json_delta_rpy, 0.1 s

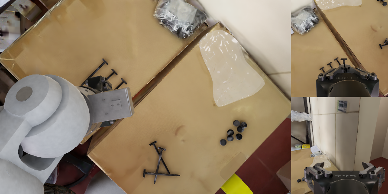R 420 -334 205, 93 27 -25, 27 -96 0, 102. L 564 133 90, 6 -31 -95, -98 -21 1, 3. Camera 596 150 729, -5 -12 -99, 1 -99 12

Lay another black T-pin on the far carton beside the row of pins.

{"left": {"position": {"x": 17.6, "y": 10.7, "z": -4.6}, "rotation": {"roll": -0.5, "pitch": -0.1, "yaw": 7.1}, "grip": 0.00}}
